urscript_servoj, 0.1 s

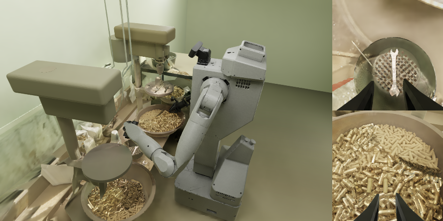R joints 34 -35 7 133 -33 -37 -17, 384 -206 218, 77 21 -60, 26 -97 0, 22. L joints 17 38 -31 -97 -20 31 68, 550 163 157, 18 -43 -89, -98 -15 -13, 38. Camera -145 1185 1240, 31 -76 -56, -93 -38 0
servoj([0.5892, -0.6114, 0.1295, 2.3297, -0.5825, -0.6502, -0.2905]) # right
rq_move(194) # right
servoj([0.2889, 0.6594, -0.5387, -1.6992, -0.3528, 0.5370, 1.1803]) # left
rq_move(148) # left

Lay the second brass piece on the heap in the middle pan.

servoj([0.6306, -0.6288, 0.1033, 2.3744, -0.6135, -0.6722, -0.3091]) # right
